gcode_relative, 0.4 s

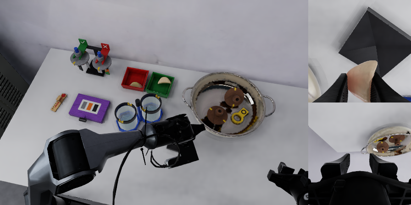R 210 -332 211, 67 -11 -73, 15 99 -1, 42. L 300 -52 74, 30 -9 -95, -41 89 -21, 20. Camera 22 -10 796, 47 10 -88, 20 -98 0

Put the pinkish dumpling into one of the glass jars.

T1 G91 G1 X0.0 Y0.0 Z0.0 A0.0 B0.0 C0.0 S43.2
T2 G91 G1 X-22.4 Y53.2 Z50.0 A-6.4 B8.3 C30.8 S15.4
